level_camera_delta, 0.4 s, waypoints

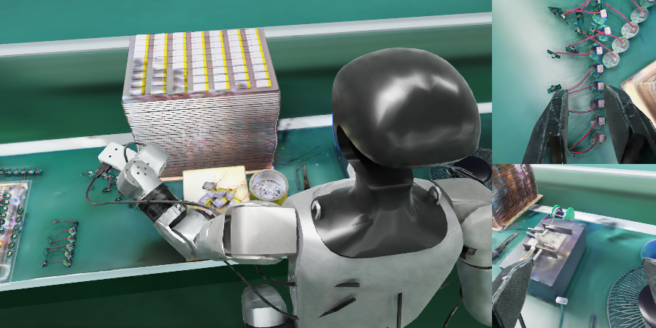R 420 542 435, -46 29 84, 88 4 47, 82. L -250 679 467, -43 87 26, 44 -5 90, 24. Camera 723, 0 79 62, 100 0 0

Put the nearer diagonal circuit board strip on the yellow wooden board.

R500500500 L514506510500496496501
